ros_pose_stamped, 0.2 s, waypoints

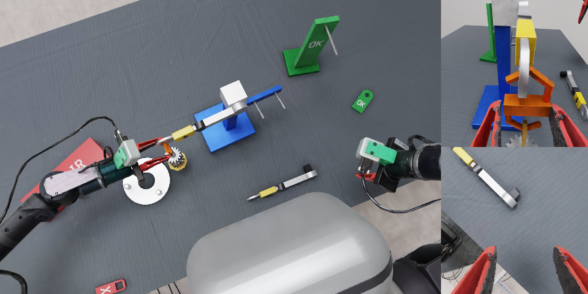R 183 -318 204, 28 26 -93, 69 -73 0, 41. L 398 95 218, 5 -98 -20, -100 -5 0, 36. Camera 204 34 919, 21 -9 -97, -39 -92 0
right_pose: {position: {x: 0.1828, y: -0.3184, z: 0.2043}, orientation: {x: -0.912, y: -0.362, z: -0.180, w: 0.069}}
right_gripper: {position: 0.0415}
left_pose: {position: {x: 0.3981, y: 0.0945, z: 0.2181}, orientation: {x: 0.561, y: -0.533, z: 0.457, w: 0.438}}
left_gripper: {position: 0.0357}

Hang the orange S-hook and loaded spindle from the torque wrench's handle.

right_pose: {position: {x: 0.1830, y: -0.3184, z: 0.2046}, orientation: {x: -0.912, y: -0.362, z: -0.180, w: 0.069}}
right_gripper: {position: 0.0417}
left_pose: {position: {x: 0.4036, y: 0.0926, z: 0.2156}, orientation: {x: 0.559, y: -0.533, z: 0.455, w: 0.443}}
left_gripper: {position: 0.0000}
